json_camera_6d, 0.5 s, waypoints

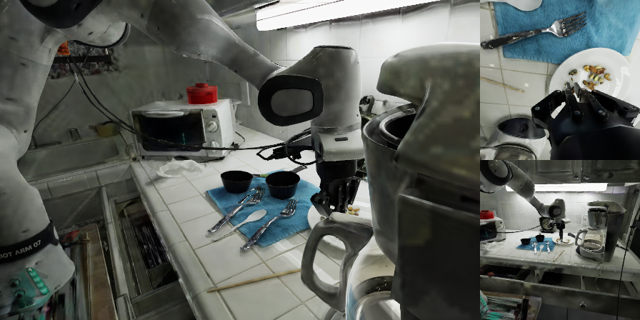R 204 131 585, 13 93 34, 79 -31 53, 16. Camera 374, -7 -93 -36
{"arm": {"position": [0.204, 0.131, 0.585], "rotation": [-0.598, -0.200, 0.776, 0.790, -0.307, 0.530], "gripper": 0.016}}

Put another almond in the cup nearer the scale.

{"arm": {"position": [0.215, 0.138, 0.585], "rotation": [-0.595, -0.181, 0.783, 0.788, -0.325, 0.523], "gripper": 0.017}}
